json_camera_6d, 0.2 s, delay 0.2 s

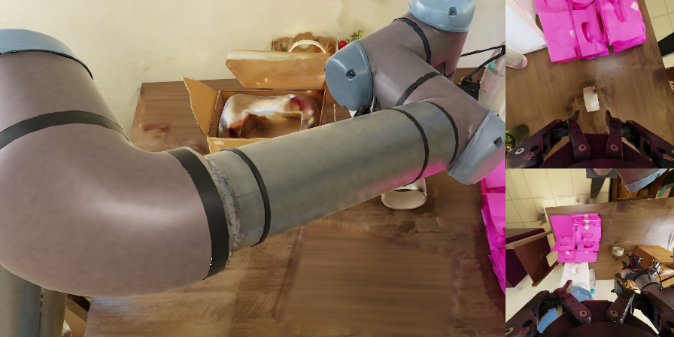R 448 -81 475, 12 12 99, -99 -3 12, 87. L 259 -20 812, 9 58 81, -33 79 -52, 56. Camera 814, -10 -58 -81
{"right": {"position": [0.448, -0.081, 0.475], "rotation": [-0.042, 0.993, -0.111, -0.992, -0.028, 0.125], "gripper": 0.087}, "left": {"position": [0.259, -0.020, 0.812], "rotation": [0.940, 0.217, -0.265, -0.329, 0.785, -0.525], "gripper": 0.056}}

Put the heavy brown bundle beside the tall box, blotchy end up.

{"right": {"position": [0.448, -0.081, 0.475], "rotation": [-0.042, 0.993, -0.111, -0.992, -0.028, 0.125], "gripper": 0.087}, "left": {"position": [0.201, -0.074, 0.749], "rotation": [0.662, 0.568, -0.490, -0.743, 0.585, -0.326], "gripper": 0.056}}
